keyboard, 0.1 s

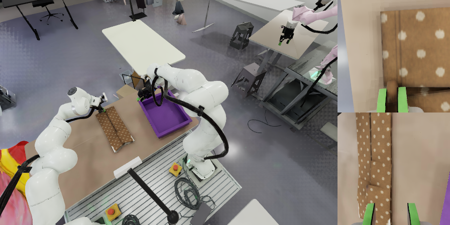R -220 911 763, -68 67 -29, 56 73 39, 36. L -551 1058 772, 19 95 25, 57 10 -81, 12. Camera 1081, 0 82 58, 100 0 0

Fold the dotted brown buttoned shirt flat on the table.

R> x1 L> x12
